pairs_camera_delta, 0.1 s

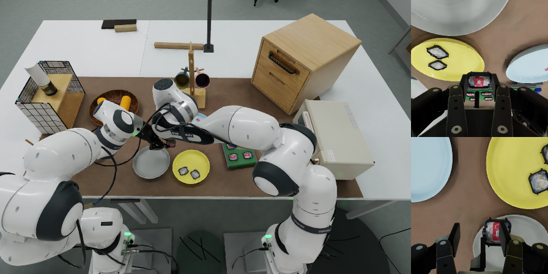R -152 0 1070, -2 52 85, 2 85 -52, 53. L -181 28 1066, 63 40 67, -3 -85 53, 37. Camera 1037, 2 -53 -85

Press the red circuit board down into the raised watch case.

R: position x=-6 y=-1 z=+3 rotation rx=-0.9 ry=+0.3 rz=-0.7 grip=-1 | L: position x=+0 y=+0 z=+0 rotation rx=+0.0 ry=+0.0 rz=+0.1 grip=-36
